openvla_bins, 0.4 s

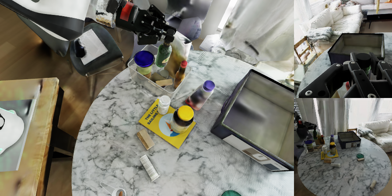R 72 -192 479, 94 33 6, -30 90 -32, 26. Camera 661, 0 -45 -89

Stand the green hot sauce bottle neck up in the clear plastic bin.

122 120 167 112 129 112 1
